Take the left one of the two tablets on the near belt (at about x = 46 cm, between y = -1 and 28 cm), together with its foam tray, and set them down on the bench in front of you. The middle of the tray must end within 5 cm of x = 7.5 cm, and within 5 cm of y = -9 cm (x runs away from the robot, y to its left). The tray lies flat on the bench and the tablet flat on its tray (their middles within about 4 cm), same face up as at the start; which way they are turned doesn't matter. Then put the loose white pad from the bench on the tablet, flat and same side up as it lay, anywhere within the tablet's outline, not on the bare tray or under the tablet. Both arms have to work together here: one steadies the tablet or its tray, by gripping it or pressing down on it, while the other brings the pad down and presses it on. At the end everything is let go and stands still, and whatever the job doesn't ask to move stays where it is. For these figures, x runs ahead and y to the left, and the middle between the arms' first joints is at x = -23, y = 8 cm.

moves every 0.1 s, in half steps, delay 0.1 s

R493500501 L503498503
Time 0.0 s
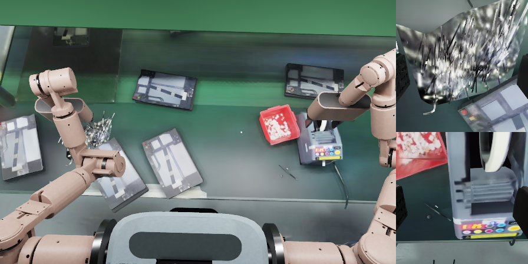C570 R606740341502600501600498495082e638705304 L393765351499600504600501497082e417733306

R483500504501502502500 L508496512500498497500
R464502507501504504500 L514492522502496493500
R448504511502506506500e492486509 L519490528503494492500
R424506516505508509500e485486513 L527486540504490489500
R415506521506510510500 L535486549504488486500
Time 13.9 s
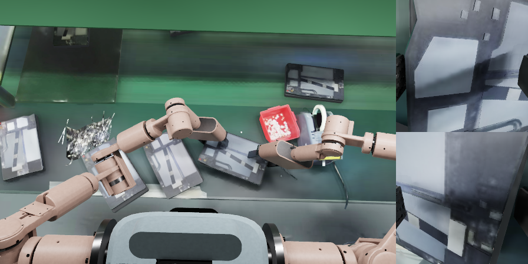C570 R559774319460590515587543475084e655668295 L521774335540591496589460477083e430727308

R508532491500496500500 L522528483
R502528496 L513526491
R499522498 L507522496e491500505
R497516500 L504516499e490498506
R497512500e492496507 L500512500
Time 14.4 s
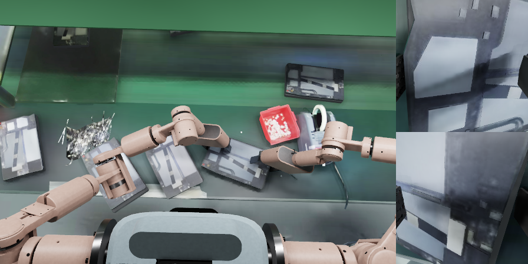C570 R562781316461591514588542476084e655671295 L523782332540592495588460475083e431728306

R500506500e492490507 L500506500
R501502502 L500502500
R503500500 L497500503
R507502496 L493502504
R513500497 L490500504
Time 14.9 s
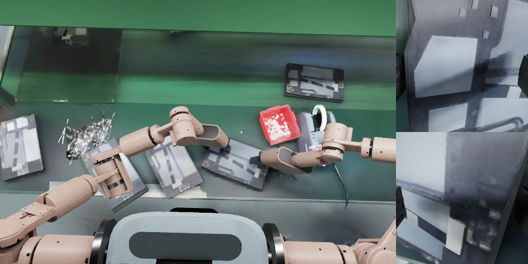C570 R562782316459590514587543477083e655670295 L523783333541591495588459475083e429729307

R514500495 L486500505
R511500498e502486499 L490500504
R504500499e495488504 L497500503
hold
hold
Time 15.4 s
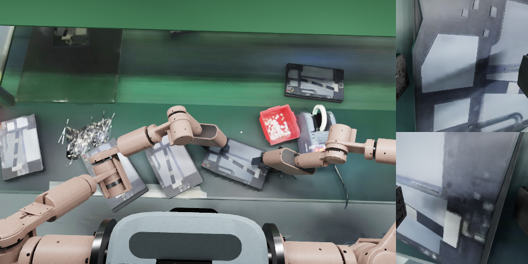C570 R563782316458590514587544477083e655668294 L522782333542591495587458475082e428729307

hold
R503486503 L498490501
R503472503 L497480500
R487450525499496493460 L497472500
R471434546498494486460 L498468501
R455448571496488474460 L497478500500502500460
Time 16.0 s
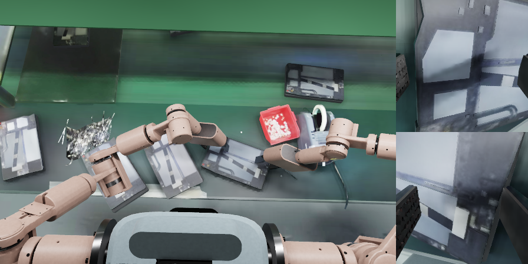C570 R563775318462592513589540478054e651663296 L521778333542591495587458475082e428729308

R450472583493482464473 L496492498500502500460
R446494587490478461488 L493504495500500500460
R447506586490478461500 L491508492500500500460
R455528579491484468500 L491514492500500500469
R461546574493488474500 L492516494500500500486
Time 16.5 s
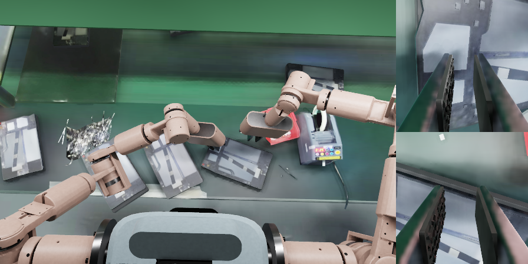C570 R552771341491600503599509492022e620659315 L520777332542590494587458475007e427729308

R476546539497494487500 L495516497
R486540512 L496516498
R497520503 L499512498
R501506502 L499510498
Re501510502 L500508500
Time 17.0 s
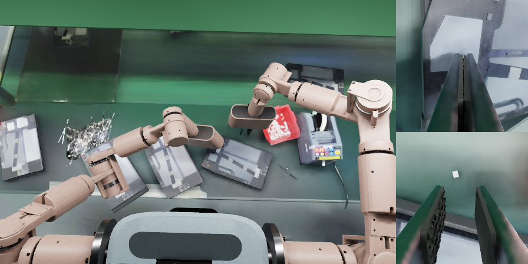C570 R548780349499600500600501496021e605667320 L519780331543590494587457475000e425731307

Re503510500 L498508501
L498508501
L500508500
L500508500
L500506500
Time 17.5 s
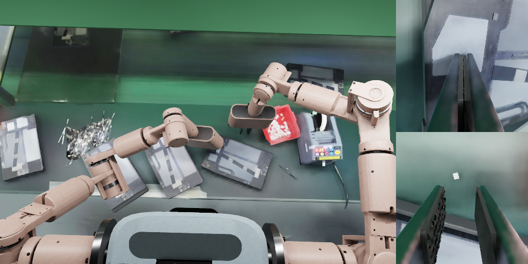C570 R548779349500600500600500496021e605668320 L519782331543590494587457475000e425731306

L500506500
L500506500
L500504500
L500504500
L500504500
L500504500
L498504501
L498504501
L500504500
L500504500
L500504500
L500504500
L500504500
hold
L500504500
R498502504500496500500 L500504500
R497506508499494498500 L500504500
R494518511500482500500 L498504501
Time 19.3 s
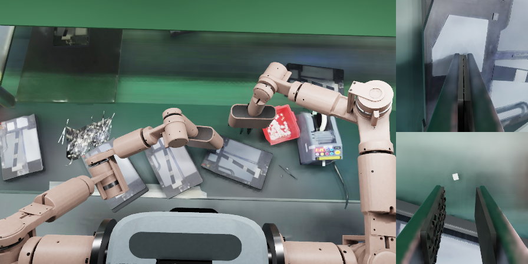C570 R548780350500600500600500498021e605669320 L519782331543590494587457475000e425732306

R492530512500470500500 L498504501
R497536508500472500500
R497538503500476500500
R499528498500488500500
R499520498
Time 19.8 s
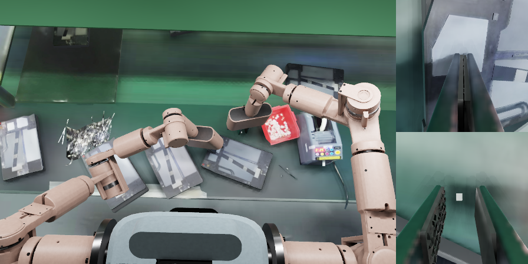C570 R547787352500600500598500520021e602674321 L519782331543590494587457475000e425732306

R500514500
R500510500
R500508500 L500504500
R500506500 L500504500
R501508502 L500504500
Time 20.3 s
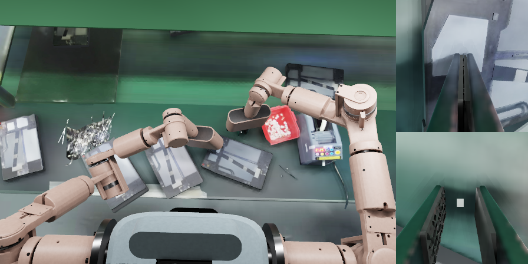C570 R547789352500600500598500520021e602676321 L519782331543590494587457475000e425732306

R501508502 L500504500
R500508500 L500504500
R500508500
R498508501
R498508501 L500504500
R500508500 L498504501
R501508502 L498504501
R501508502
R498508501
R498508501 L500504500
R500508500
R500508500
R501508502 L500504500
R500508503
R498504501 L498504501
R500502500 L498504501
R501502502500500500495
R500502500500500500495
R500500500500500500490
R500498500500500500491
R500500500500498500493 L500504500
R499500498500498500494
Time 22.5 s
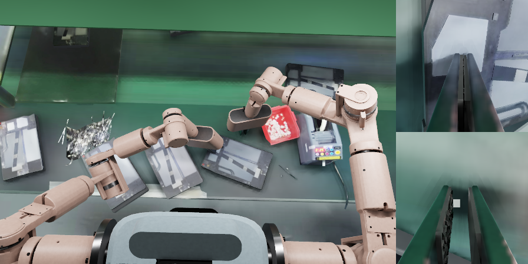C570 R548789352501600500598499520009e602676321 L519782331543590494587457475000e425732306

R497500500500500500495 L498504501
R499500498 L500504500
R499502498
L498504501
R500500500500500500505 L498504501
hold
L500504500
L500504500
L500504500
hold
L500504500
L500504500
L498504501
L500504500
hold
L498504501
L498504501
hold
R500490500
R500480500
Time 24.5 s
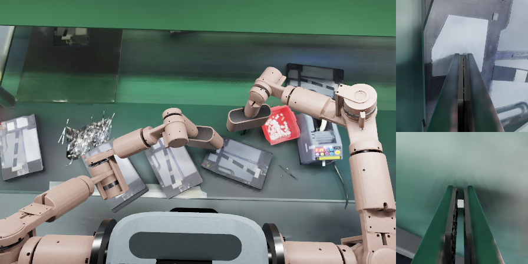C570 R547789352500600500598500521004e602675321 L519782331543590494587457475000e425732306

R502456496
R503434495
R511432467
R517438437 L500504500
R525474420
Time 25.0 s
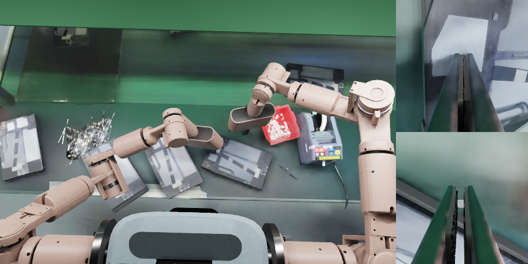C570 R548777346500600500598500520004e606667320 L519782331543590494587457475000e425732306

R527504413e549494489 L500504500
R524530426e537518494 L500504500
R517544446 L500504500
R510534472 L500504500
R503518492 L498504501
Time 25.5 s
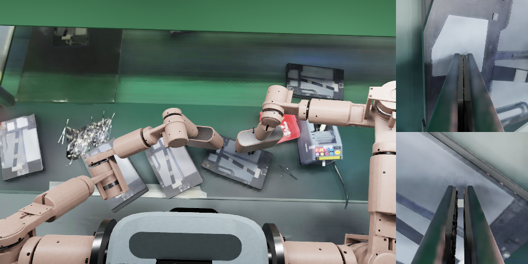C570 R553780328500600500598500521004e614665318 L519782331543590494587457475000e425732306

R500510500 L498504501
R501508502 L500504500
R501506502
R500504500 L500504500
hold
